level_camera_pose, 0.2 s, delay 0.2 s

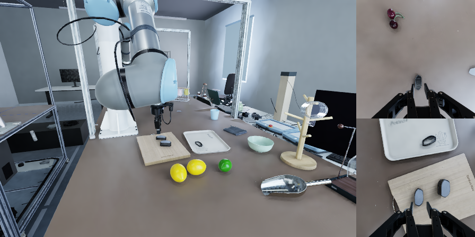R -118 389 962, 4 100 -1, 0 -1 -100, 42. L -207 418 1708, 0 100 0, 97 0 -23, 33. Camera 464, 0 31 95, 100 0 0
R470597490504600499500499400042 L448605677500600500597500477033

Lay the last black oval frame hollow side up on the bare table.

R471597490500600500501500400042 L448605677500600500597500478034
